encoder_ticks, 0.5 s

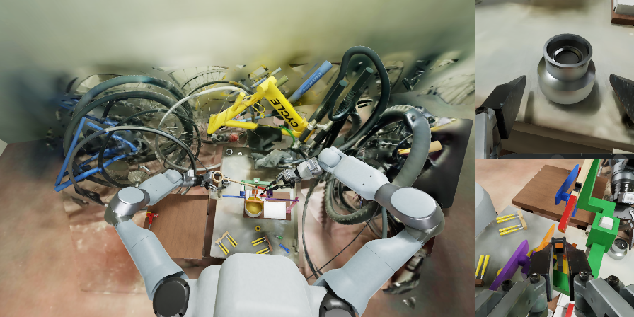R joints -124 -48 63 86 80 33 -65, 417 -77 239, -28 82 -50, 92 38 10, 12. L joints 160 45 -72 -66 -80 -32 43, 526 145 17, 18 -85 -49, -98 -21 0, 75. Camera 79 34 1187, 46 3 -89, 5 -100 -1
632,1496,2761,3026,2963,2420,1307,12,3868,2561,1224,1301,1137,1679,2538,75

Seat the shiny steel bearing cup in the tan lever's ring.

632,1496,2761,3026,2963,2420,1307,0,3878,2573,1218,1312,1129,1675,2537,35
